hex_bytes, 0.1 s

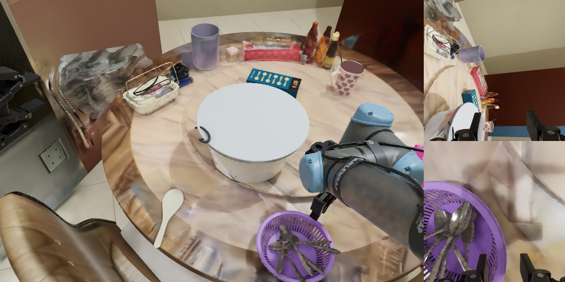R 285 760 440, -19 97 -17, 70 26 67, 38. L -320 365 457, 39 24 89, 20 -96 18, 50. Camera 854, 0 74 68, 100 0 0

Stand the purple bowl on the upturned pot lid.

7E37E58848008008009168008008008008008006C8
